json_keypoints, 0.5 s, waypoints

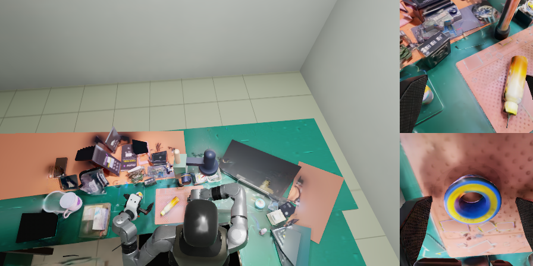R 207 27 20, 8 -1 -100, 1 100 0, 67. L 163 275 166, 75 -33 -58, -38 -93 4, 82. Camera -91 17 1199, 53 2 -85, 7 -100 2
{"right": {"points": [196.6, 27.7, 139.8, 206.1, -16.5, 20.5, 207.0, 70.6, 20.0]}, "left": {"points": [73.8, 313.9, 235.5, 144.1, 227.3, 167.7, 182.6, 321.9, 164.0]}}

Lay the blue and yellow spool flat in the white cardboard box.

{"right": {"points": [195.4, 25.8, 136.5, 205.5, -2.2, 17.0, 205.8, 52.5, 16.8]}, "left": {"points": [73.8, 313.9, 235.5, 144.1, 227.4, 167.7, 182.6, 322.0, 164.0]}}
